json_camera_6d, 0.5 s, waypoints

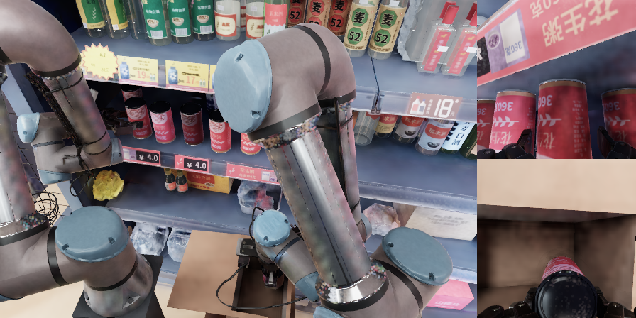R 100 311 903, 11 56 82, 15 -83 54, 65. L -340 -132 1041, 70 -17 70, -67 -49 55, 78. Camera 373, 0 -74 -67
{"right": {"position": [0.100, 0.311, 0.903], "rotation": [-0.983, -0.062, 0.173, 0.147, -0.827, 0.543], "gripper": 0.065}, "left": {"position": [-0.340, -0.132, 1.041], "rotation": [-0.247, 0.853, 0.460, -0.674, -0.492, 0.551], "gripper": 0.078}}

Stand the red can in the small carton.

{"right": {"position": [0.102, 0.326, 0.924], "rotation": [-0.983, -0.061, 0.174, 0.148, -0.826, 0.544], "gripper": 0.024}, "left": {"position": [-0.328, -0.136, 1.053], "rotation": [-0.246, 0.854, 0.459, -0.675, -0.491, 0.551], "gripper": 0.078}}
